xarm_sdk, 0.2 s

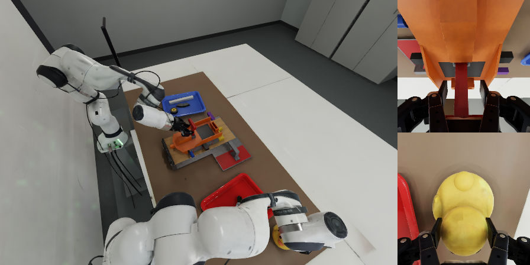R 641 -629 67, 0 0 -100, 9 -100 0, 65. L 454 33 207, 69 2 -72, -2 100 1, 52. Camera 245 -528 951, 26 55 -79, 90 -43 0
right.set_servo_cartesian([640.6, -629.1, 67.5, -179.9, 0.2, 5.3])
right.set_gripper_position(627)
left.set_servo_cartesian([454.0, 33.3, 207.2, 178.9, 44.0, -179.9])
left.set_gripper_position(501)

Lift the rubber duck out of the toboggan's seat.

right.set_servo_cartesian([641.4, -627.7, 65.1, -179.9, 0.2, 5.3])
right.set_gripper_position(850)
left.set_servo_cartesian([458.4, 29.0, 211.0, 180.3, 45.0, -178.3])
left.set_gripper_position(505)
